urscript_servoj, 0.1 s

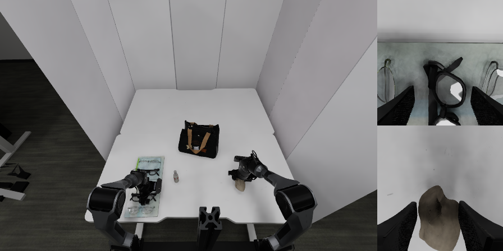R joints 13 97 -56 -8 45 29, 314 -234 79, 15 -2 -99, -14 -99 0, 52. L joints -8 93 -38 0 37 82, 234 276 27, -1 0 -100, -100 -1 1, 70. Camera -126 27 973, 69 2 -72, 1 -100 -2
servoj([0.2256, 1.6906, -0.9739, -0.1359, 0.7925, 0.5028]) # right
rq_move(124) # right
servoj([-0.1346, 1.6190, -0.6689, -0.0085, 0.6445, 1.4321]) # left
rq_move(79) # left

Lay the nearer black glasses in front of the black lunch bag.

rq_move(150) # right
servoj([-0.1404, 1.6345, -0.6588, -0.0116, 0.6242, 1.4219]) # left
rq_move(78) # left
